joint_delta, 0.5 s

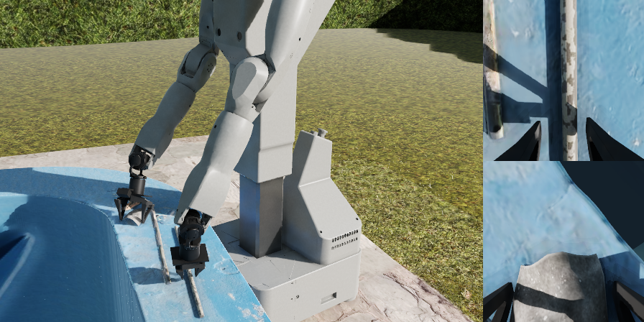R joints -3 -16 26 44 3 -12 20, 419 -214 15, 34 27 -90, 61 -79 -1, 84. L joints 30 12 -65 -8 -31 -33 35, 440 236 21, -12 -31 -94, -93 36 0, 38. Torso joints -278. Base. Camera 1107 1472 884, -53 -77 -34, -82 57 0

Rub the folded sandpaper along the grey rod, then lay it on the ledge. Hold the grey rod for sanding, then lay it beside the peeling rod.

R534477494597498439503501 L512613329276687611535501 B500500500
